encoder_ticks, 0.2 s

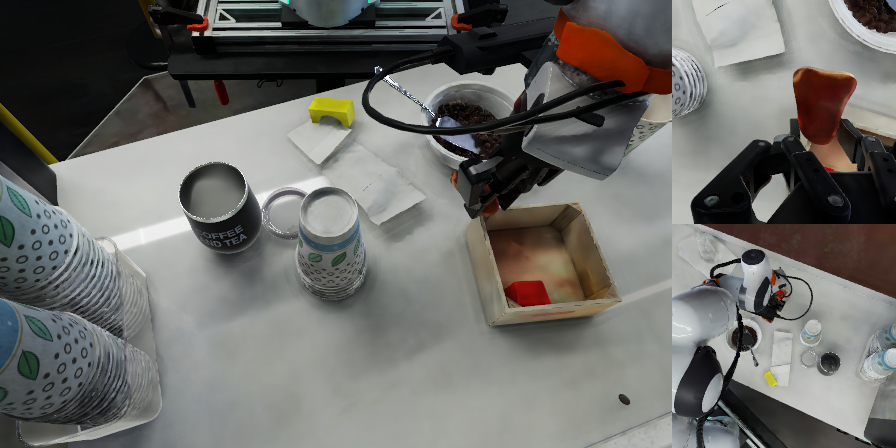R joints 39 14 -16 -130 -5 142 8, 492 193 94, 2 -13 -99, -35 93 -13, 36. Camera 745 21 532, -46 -1 -89, 0 100 -2
2496,2203,1869,569,1989,3659,2142,36

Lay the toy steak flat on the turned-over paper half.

2476,2115,1852,458,1929,3719,2057,17
